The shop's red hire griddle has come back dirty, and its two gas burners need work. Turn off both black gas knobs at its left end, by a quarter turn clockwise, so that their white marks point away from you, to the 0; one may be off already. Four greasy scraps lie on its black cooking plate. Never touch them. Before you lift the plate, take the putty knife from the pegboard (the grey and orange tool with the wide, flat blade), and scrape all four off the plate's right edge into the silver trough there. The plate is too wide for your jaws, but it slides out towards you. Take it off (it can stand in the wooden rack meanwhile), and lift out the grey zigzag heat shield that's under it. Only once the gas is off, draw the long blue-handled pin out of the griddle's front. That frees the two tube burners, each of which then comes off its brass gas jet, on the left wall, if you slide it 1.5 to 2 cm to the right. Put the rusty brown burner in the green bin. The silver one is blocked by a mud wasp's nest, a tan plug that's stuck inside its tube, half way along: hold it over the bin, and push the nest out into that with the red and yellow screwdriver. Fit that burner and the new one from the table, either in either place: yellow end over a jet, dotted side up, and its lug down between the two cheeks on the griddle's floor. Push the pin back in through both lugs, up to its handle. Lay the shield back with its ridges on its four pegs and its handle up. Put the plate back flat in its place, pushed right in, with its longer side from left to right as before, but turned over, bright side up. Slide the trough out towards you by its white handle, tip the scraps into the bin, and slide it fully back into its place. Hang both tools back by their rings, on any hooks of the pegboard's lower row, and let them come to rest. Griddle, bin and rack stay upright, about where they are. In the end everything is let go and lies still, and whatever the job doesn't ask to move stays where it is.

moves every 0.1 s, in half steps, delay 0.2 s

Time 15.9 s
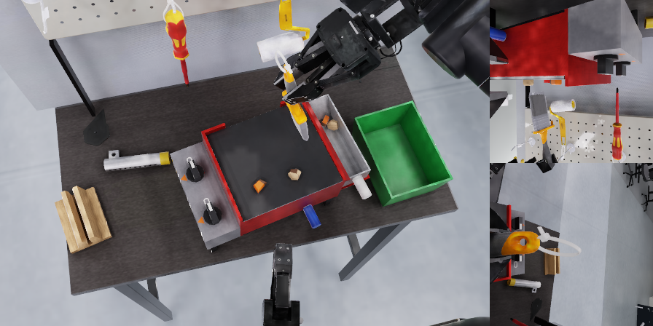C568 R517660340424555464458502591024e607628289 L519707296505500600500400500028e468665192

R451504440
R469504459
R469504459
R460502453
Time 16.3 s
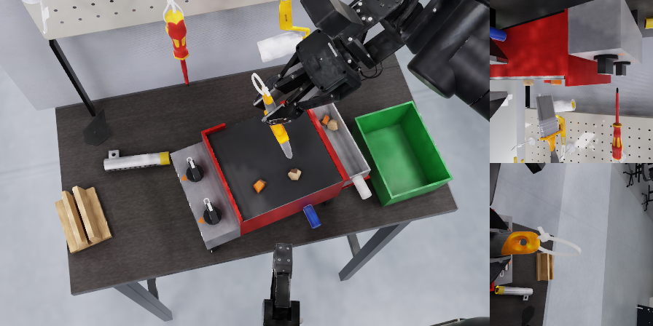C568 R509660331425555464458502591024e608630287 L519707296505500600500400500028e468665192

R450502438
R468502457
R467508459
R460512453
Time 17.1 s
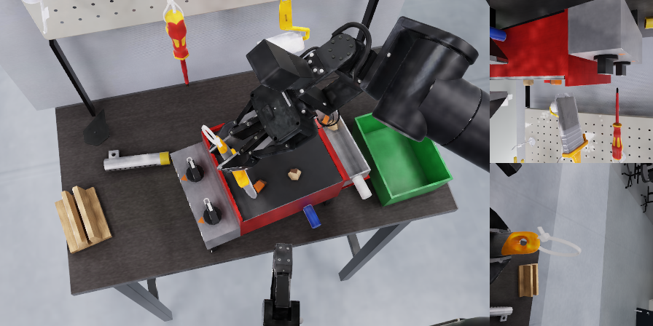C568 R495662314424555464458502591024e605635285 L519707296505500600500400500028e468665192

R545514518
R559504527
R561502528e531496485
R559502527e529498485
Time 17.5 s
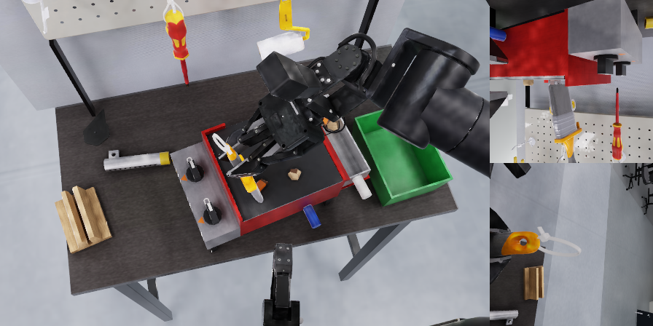C568 R499667315425555463457502590024e607635283 L519707296505500600500400500028e468665192

R559502527
R559502527
R561502528
R561502528
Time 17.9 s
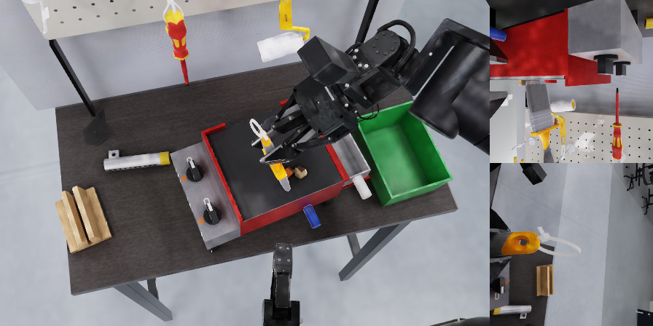C568 R511667320425555463457502590024e613634281 L519707296505500600500400500028e468665192

R559502527
R559502527
R559502527
R559502527
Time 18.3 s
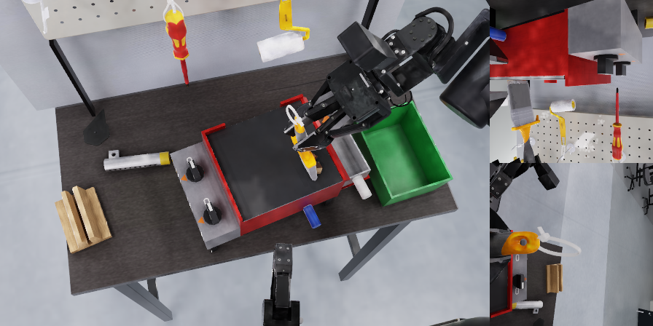C568 R522667325425555463457502590024e618631280 L519707296505500600500400500028e468665192

R554502524
R537502518
R515484508
R500464500
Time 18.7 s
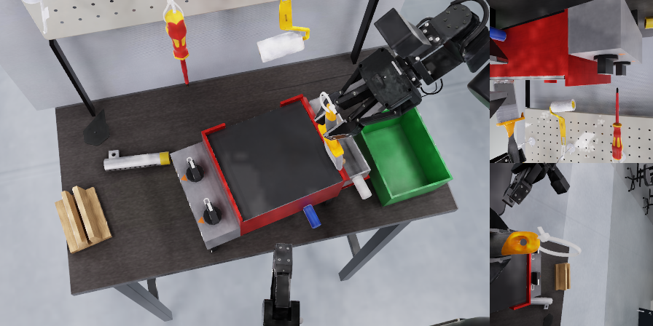C568 R533667330425555463458502591024e621629279 L519707296505500600500400500028e468665192

R494452499
R494450499
R498470500
R501488502
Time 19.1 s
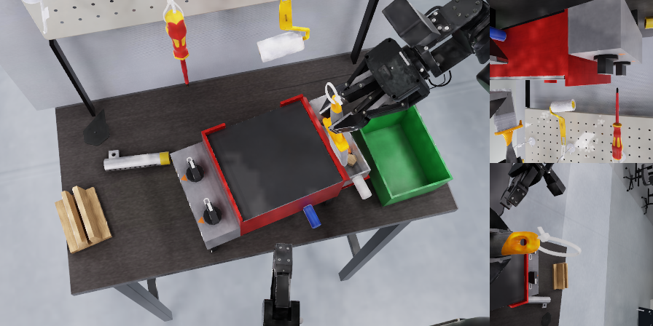C568 R533661330425555463458503591024e622628279 L519707296505500600500400500028e468665192

hold
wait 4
R513498516501516502490
R524498529503532505490
R534504529503538503490
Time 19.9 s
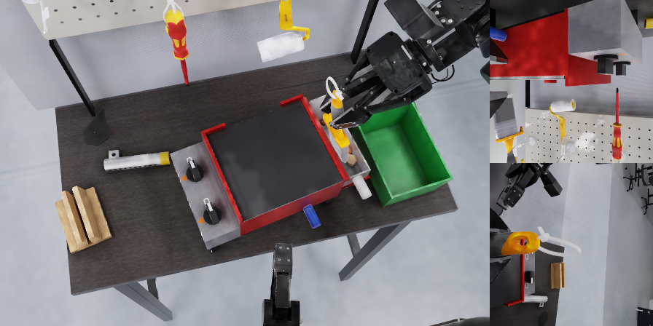C568 R533658331424554465460502591024e624626279 L519707296505500600500400500028e468665192

R535506525501538502490
R534506527501538502490
R534506527501538502490
R532506527501538502490
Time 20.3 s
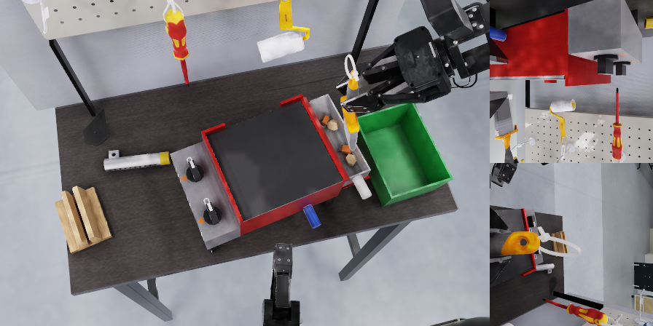C568 R539658338416552488486499599024e631624273 L519707296505500600500400500028e468665192

R534508527501538502490
R535508525501536504490
R535508525501536504490
R532506527503538503490
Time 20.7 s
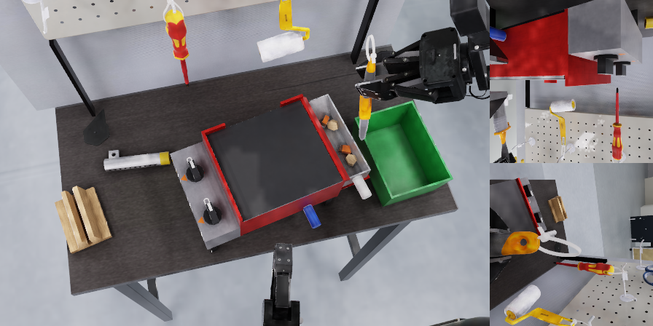C568 R544657344414550511510497599024e637621267 L519707296505500600500400500028e468665192

R532506527503538503490
R533506525501536502490
R533506525501536502490
R533504525501538504490e508508477
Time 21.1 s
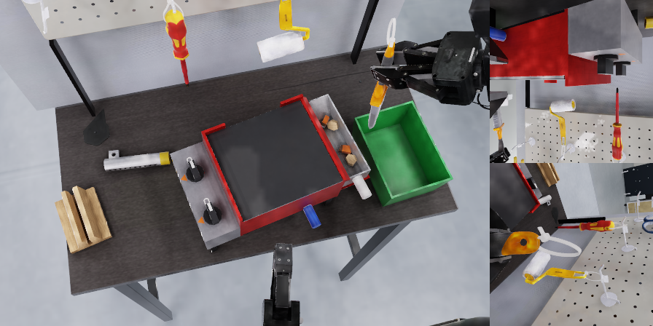C568 R552658351420546538541495591024e642618261 L519707296505500600500400500028e468665192

R532506527501538504490e504514478
R528508526501538504490
R527508525501536504490
R521508524503536505490
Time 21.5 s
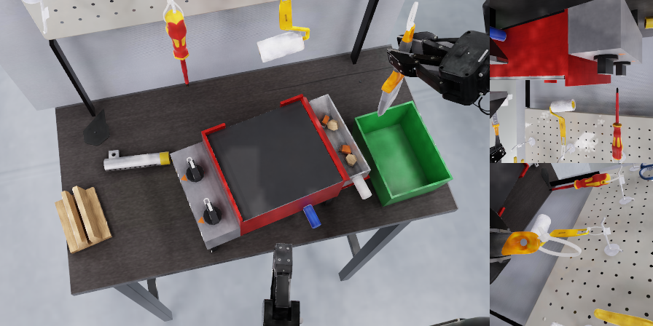C568 R559658358433543560564495576024e643619258 L519707296505500600500400500028e468665192

R520510528503538505490
R512512526501538504490
R510510527501538504490
R501508527502536507490
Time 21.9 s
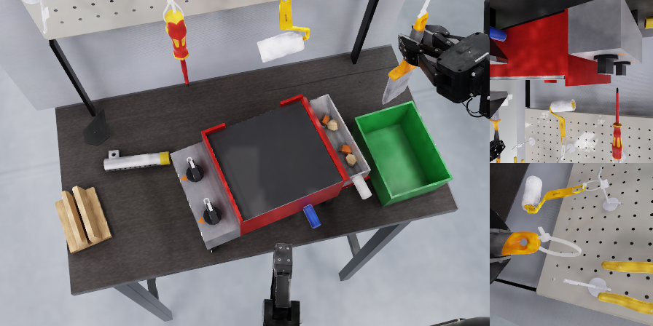C568 R564659364448540575581495559024e642623256 L519707296505500600500400500028e468665192

R497512526502536507490
R496514526503534505490
R495512521503528505490
R496510517501522504490
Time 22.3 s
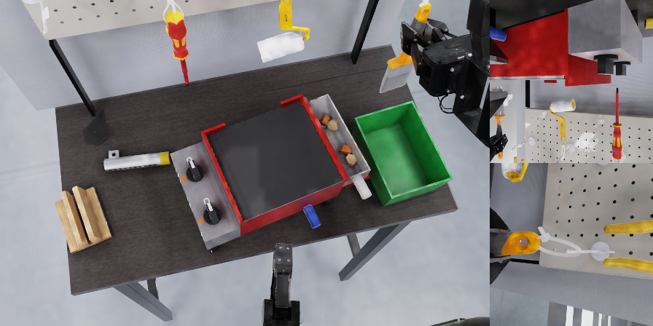C568 R566661370470538588594498534024e635634256 L519707296505500600500400500028e468665192

R498506510500512502490
R496504509502510500490
R499506512502516500490
R497510512500516502490
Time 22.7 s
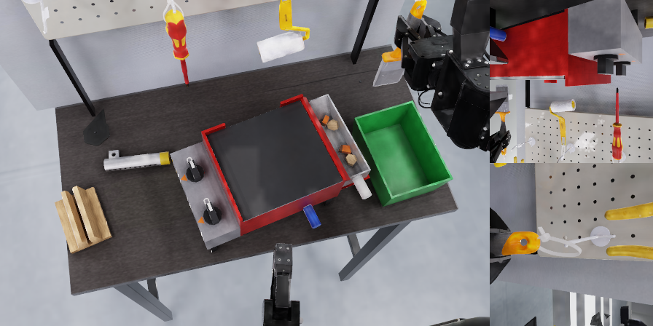C568 R566662374484536592598499517024e627641258 L519707296505500600500400500028e468665192

R497506512501516502490
R498506510501514502490e470522503
R495506505500506502490
hold
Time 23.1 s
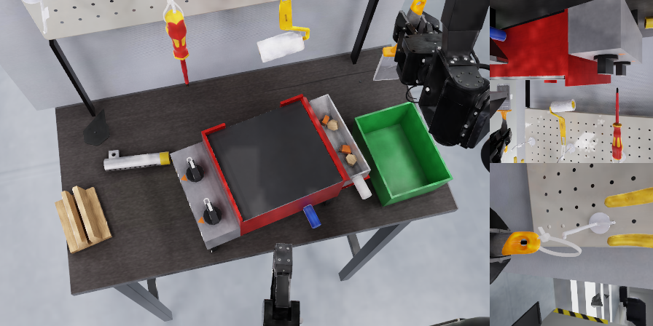C568 R566663376494535594600500506024e623645259 L519707296505500600500400500028e468665192

hold
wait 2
R496506517
R489510534
R480516538
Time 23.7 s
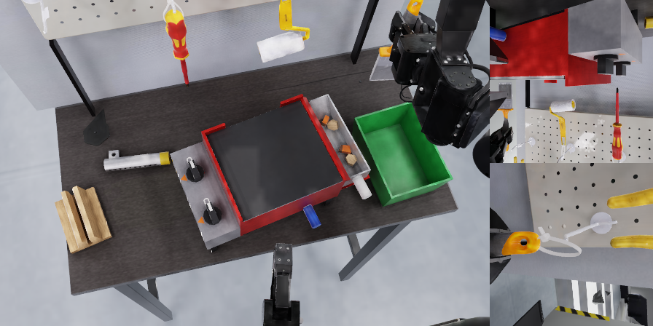C568 R566664377496535594600500504024e620646260 L519707296505500600500400500028e468665192

R480518538
R479514540
R481508543
R484510529
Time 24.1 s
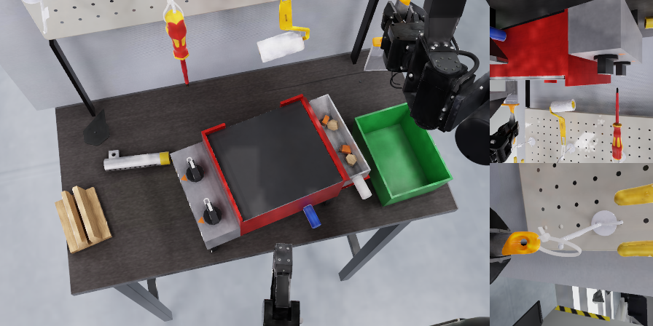C568 R563667385496535593600500504024e615647265 L519707296505500600500400500028e468665192

R488518514
R491516502
R494510499
R498504500499500498527
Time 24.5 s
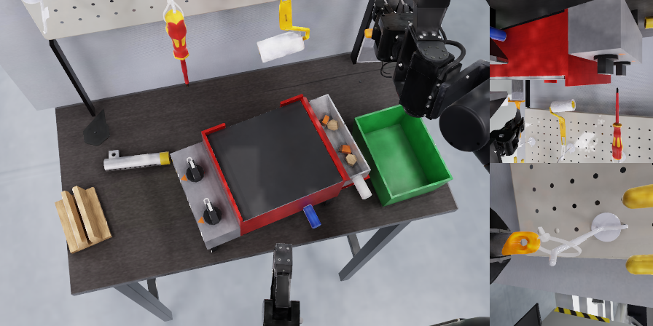C568 R561669390496535594600500504024e610647268 L519707296505500600500400500028e468665192

R498504500499500498527
R498502500500500500523
R498502500500500500507
R497504497
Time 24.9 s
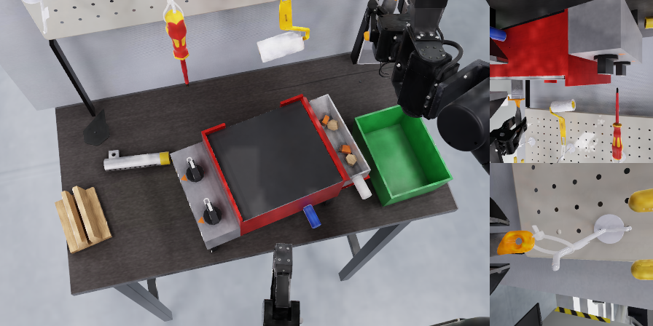C568 R561670390496535593600500504045e610647269 L519707296505500600500400500028e468665192

R497504497
R497504497
R497504497
R497504497
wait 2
R501490471
R502480445
R497484429496496499481
R490492427494494499481
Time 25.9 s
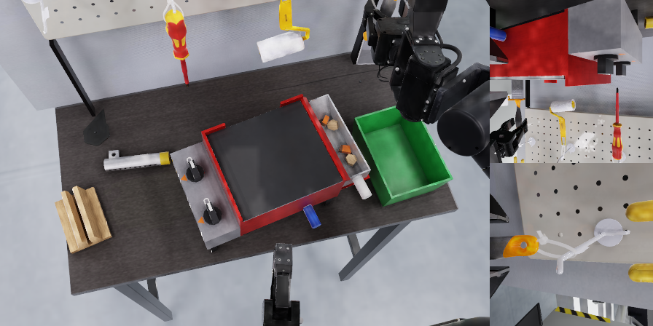C568 R560669386496535594600500504049e611648267 L519707296505500600500400500028e468665192

R493498455496496499486
R476518471490494498500
R459536473484490496500
R444540469483486496500
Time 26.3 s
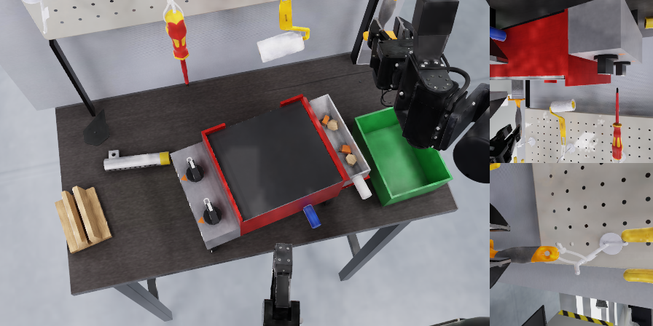C568 R558668375494539592600499507031e616648262 L519707296505500600500400500028e468665192

R462524480488490497500
R463524484488490499500
R454534480486488498500e473510510
R442542475483486496500e466512512
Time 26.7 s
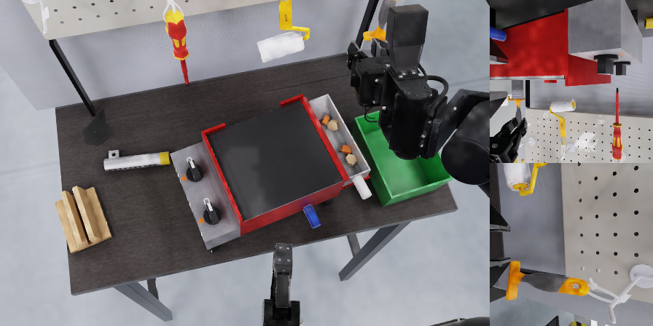C568 R550675370488548587599498514031e614649263 L519707296505500600500400500028e468665192

R461528484488492497500
R457522489490492499500
R447530489486490498500
R434536485483486496500
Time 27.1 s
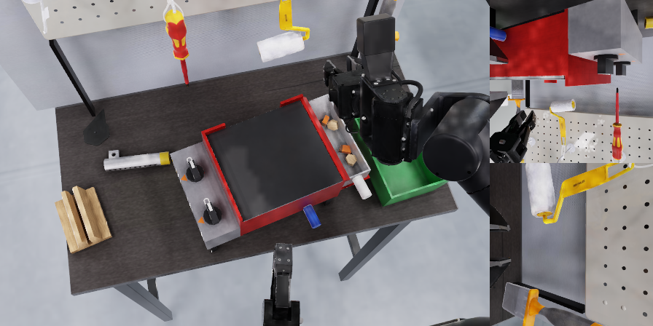C568 R541682366483557580598498522031e609650265 L519707296505500600500400500028e468665192

R454520492490492498500
R452516496492492500500
R441522495488490499500
R427524494486488497500
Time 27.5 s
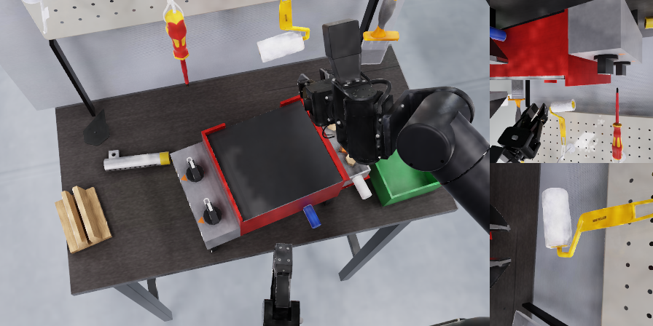C568 R531688363479564574596498529031e602651269 L519707296505500600500400500028e468665192

R451514500490492498500
R451514500490494499500
R442520500488492499500
R424522497488488499500
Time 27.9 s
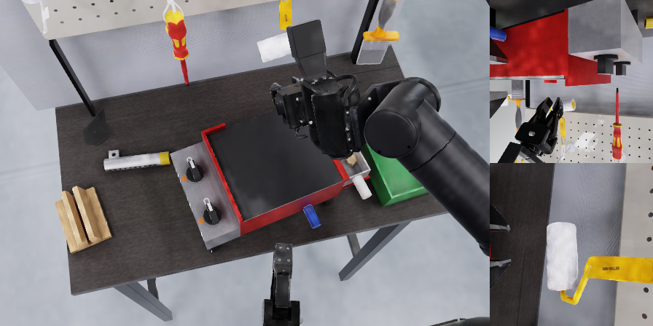C568 R520692362477571567594499534031e593650274 L519707296505500600500400500028e468665192

R451514500492492498500
R469524500496496499500
R477542502496498499500
R484552498
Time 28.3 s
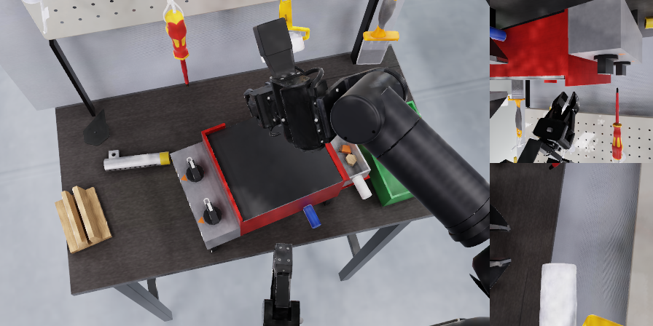C568 R509697362474575560592500539031e584649278 L519707296505500600500400500028e468665192

R492548500
R506530485
R512512468e530508489
R518504461e539508485
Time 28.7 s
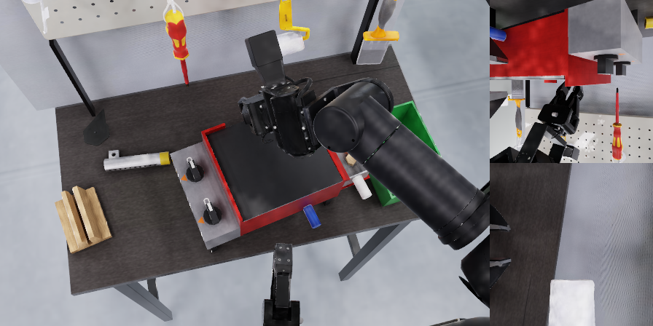C568 R507705362474576559592501540031e582649278 L519707296505500600500400500028e468665192

R522504464
R519508457
R520510455
R516510471
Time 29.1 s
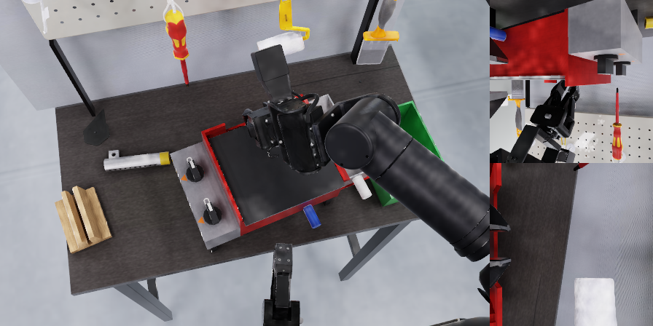C568 R509705355473575560592501540031e587651275 L519707296505500600500400500028e468665192

R510512486
R505484495
R504456499
R515440473
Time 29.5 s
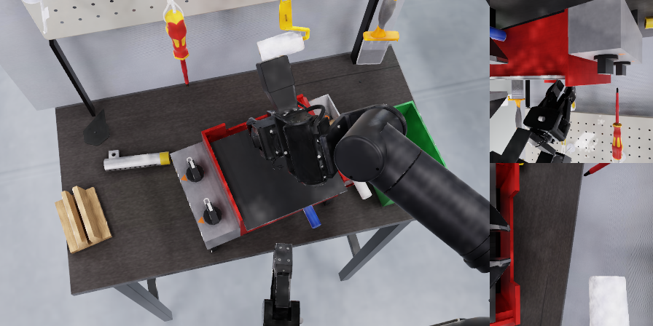C568 R510705351473576560592501540031e591652272 L519707296505500600500400500028e468665192

R530436448
R545468435503498503506
R554488444505496503506
R557498448505496503500
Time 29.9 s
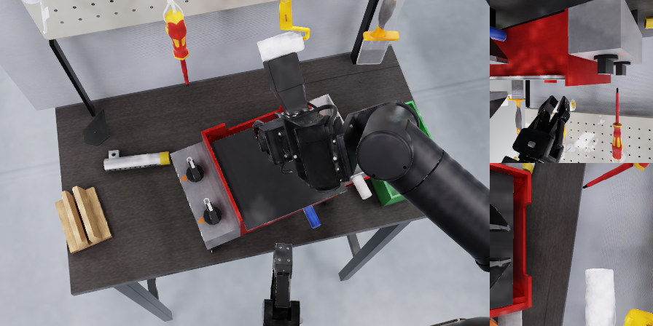C568 R513695345474576559592501540031e594652270 L519707296505500600500400500028e468665192

R559504455507496504500
R565512463511496505500
R569518464511494505500
R570520462511494505500
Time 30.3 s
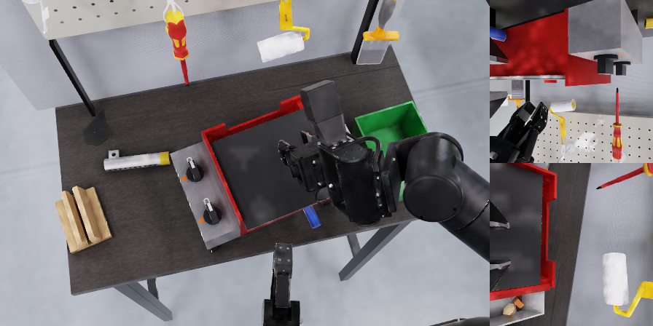C568 R525693335469571563590501543035e611652259 L519707296505500600500400500028e468665192

R571518463511494505500
R570520460509494504500
R570520462509494504500e566454443
R570520462509494504500e559452445
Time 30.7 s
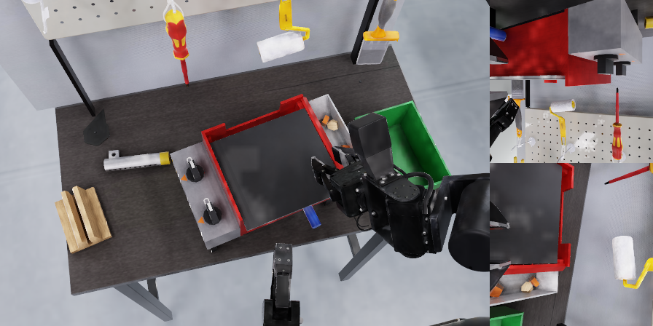C568 R538695329463563568588501547036e627645249 L519707296505500600500400500028e468665192

R565520463509496504500
R544514474
R535514478501498502500
R533508484505496503500
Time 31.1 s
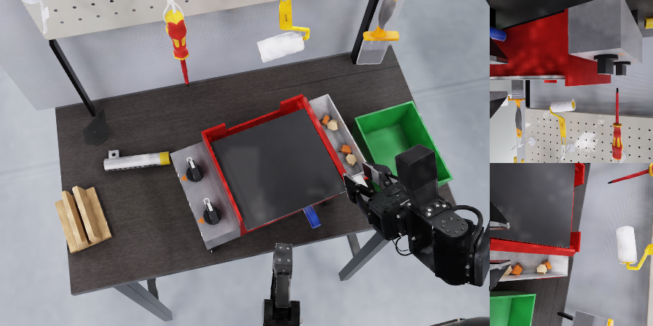C568 R549697324458556572587501550036e638637240 L519707296505500600500400500028e468665192

R536512482506498501500
R531510485
R524508488502498500500
R518504492
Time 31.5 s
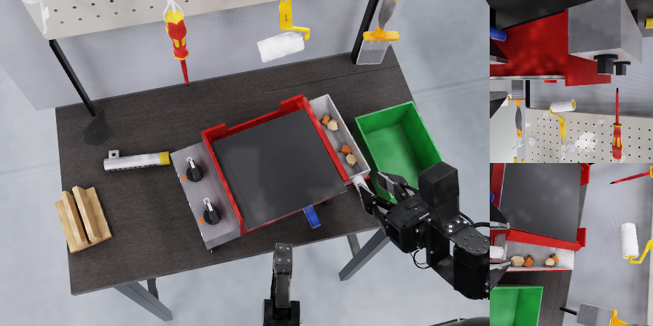C568 R555699320456553573586501551036e642632236 L519707296505500600500400500028e468665192

R517506492502498500500
R516504494
R516506494502498500500
R516502496
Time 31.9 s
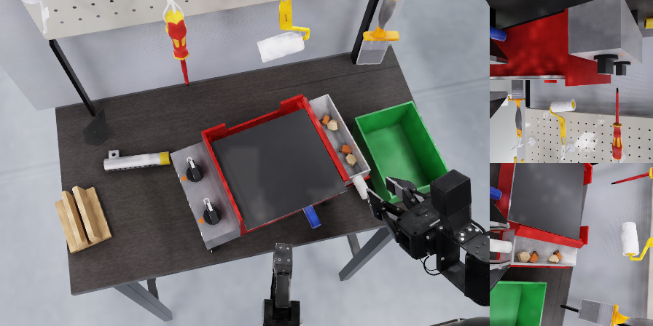C568 R559700318455551573585501552036e644629235 L519707296505500600500400500028e468665192

R511502497
R504502499
hold
hold
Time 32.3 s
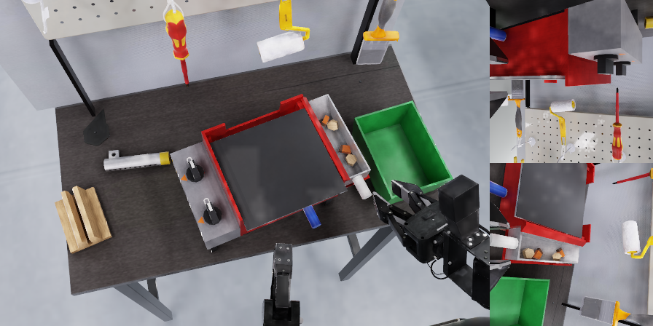C568 R561700317454550573585501553036e645627234 L519707296505500600500400500028e468665192

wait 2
L499500527500500500491
L499500553500500500491
L497496567502500500494
L497496561
L496498538
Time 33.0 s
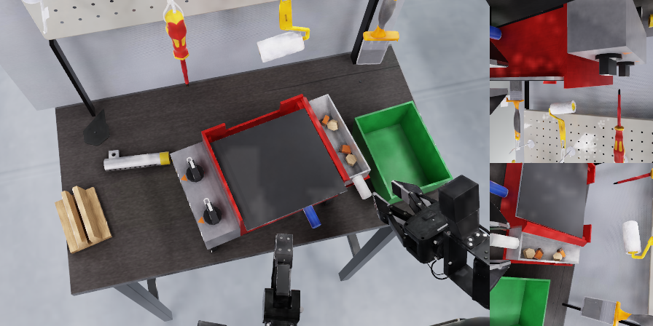C568 R561701317454550573585501553036e645627234 L519707300506500600500400500022e469665195

L498498531
L501500529
L498498522e497500526
L498498510e494500517
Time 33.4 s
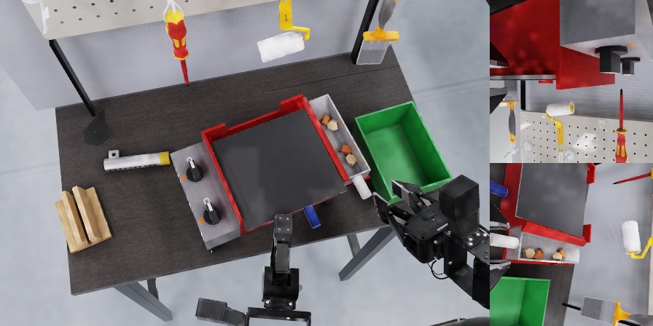C568 R561701317454550573585501553036e645627234 L519707309506500600500400500021e470666201

L501496502500500502479
L500498502500500500479
L500498502500500500488
hold
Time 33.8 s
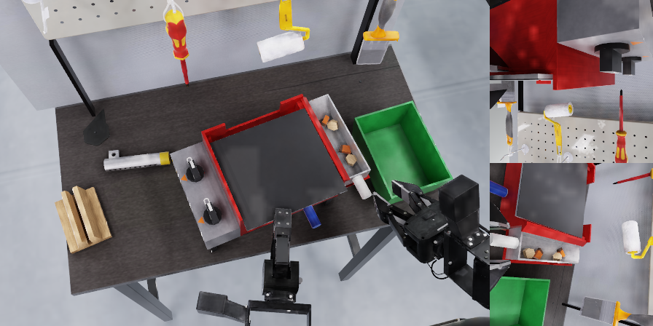C568 R561701317454550573585501553036e645627234 L519707311505500600500400500009e470666204

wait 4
L504500493
L506500485
L509500482
L509500480
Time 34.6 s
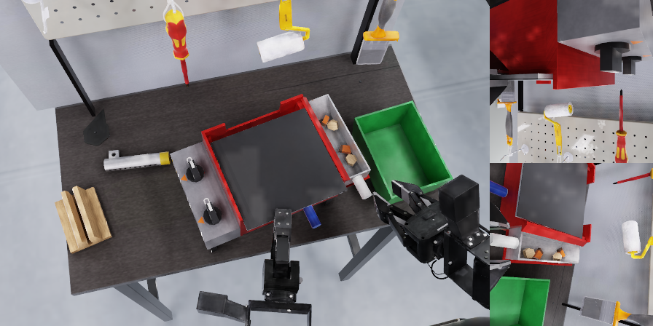C568 R561701317454550573585501553036e645627234 L519707311505501600500400501005e470666204

L509500482
L508500484e494500500
L508500484e493500504
L510500486
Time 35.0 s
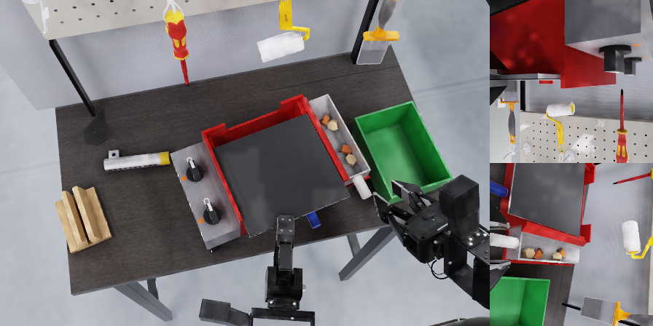C568 R561701317454550573585501553036e645627234 L520707308505501600500400501005e470666203

L506500491
L503500495
L501500496500500500518
L503500497500500500518
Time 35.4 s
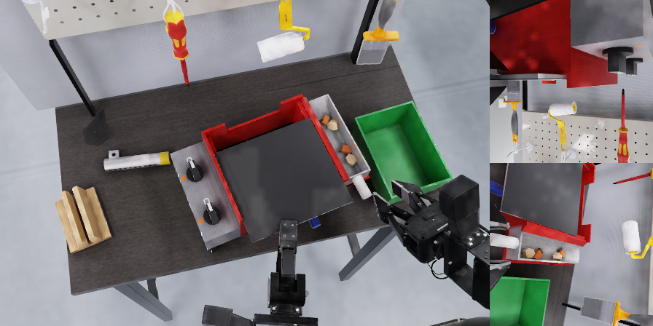C568 R561701317454550573585501553036e645627234 L521707306505501600501400500005e470666203

L503500497500502500514
hold
hold
hold
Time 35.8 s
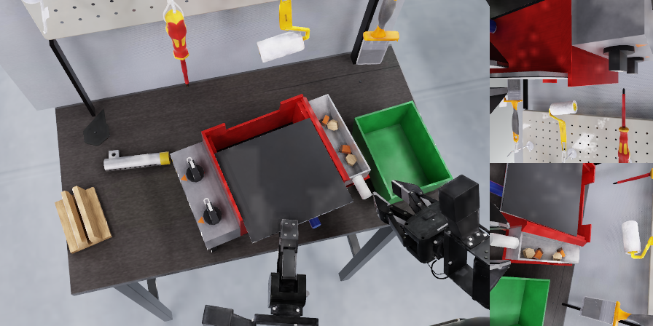C568 R561701317454550573585501553036e645627234 L521707306505500600500400500020e469666203

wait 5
L491500518
L482500539
L481498534
L489496518
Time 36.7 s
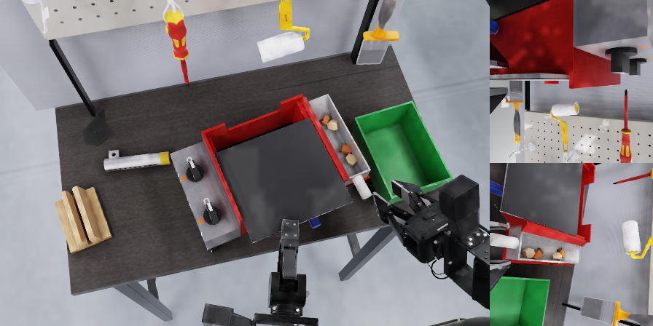C568 R561701317454550573585501553036e645627234 L521707307506501600500400501021e469666203

L497500503502500500479
L498500501500500500479
L497500503500500500488
L497498503
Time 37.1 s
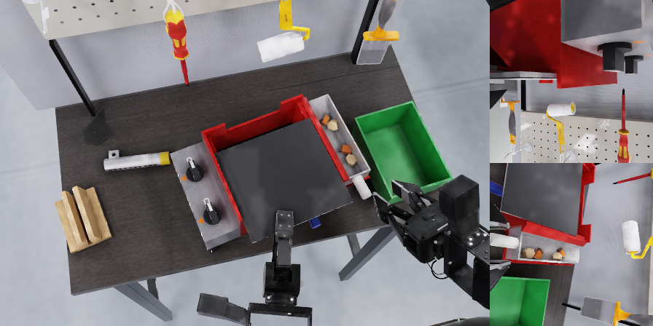C568 R561701317454550573585501553036e645627234 L519707310506500600501400500012e468666205

L497498503
L497498503
L497498503
L497498503
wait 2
L499476498
L498454493
L472446489500500508496
L446452484496500516496
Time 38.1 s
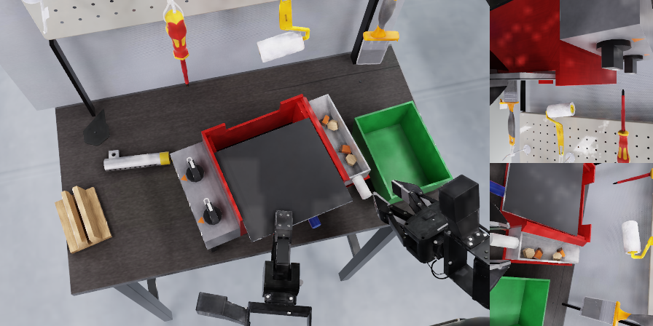C568 R561701317454550573585501553036e645627234 L519705310506502600501400502005e466665205

L438460484496500517496
L439460487497500518496
L437462486496502517496
L433464487495502519496
